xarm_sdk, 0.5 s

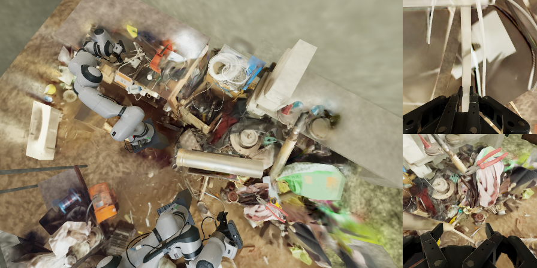R 346 -422 391, 48 -1 -88, -1 -100 1, 89. L 39 1066 13, -2 -2 -100, -3 -100 2, 19. Camera 346 -29 1394, 6 13 -99, 91 -41 0
right.set_servo_cartesian([345.8, -422.4, 391.1, 179.7, -28.5, -0.2])
right.set_gripper_position(850)
left.set_servo_cartesian([38.9, 1066.3, 13.4, 178.9, 1.2, -1.8])
left.set_gripper_position(179)

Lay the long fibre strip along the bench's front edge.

left.set_servo_cartesian([1.6, 1066.9, 16.1, 178.7, 2.3, -1.3])
left.set_gripper_position(2)
